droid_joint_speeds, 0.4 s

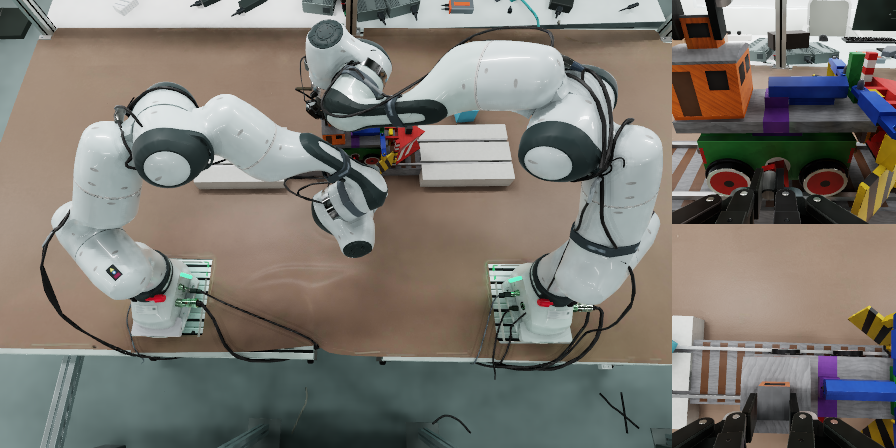R joints 45 29 13 -89 -17 120 62, 419 50 229, 14 -1 -99, 5 -100 1, 29. L joints -43 37 -36 -117 99 104 -145, 341 -13 119, 90 1 -44, 1 -100 1, 13. Camera -248 14 1157, 36 2 -93, 1 -100 -2

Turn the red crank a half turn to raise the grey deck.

[0.00, 0.00, 0.00, 0.00, 0.00, 0.00, 0.00, 0.67, 0.01, -0.01, 0.00, -0.01, 0.00, 0.00, 0.01, 1.00]
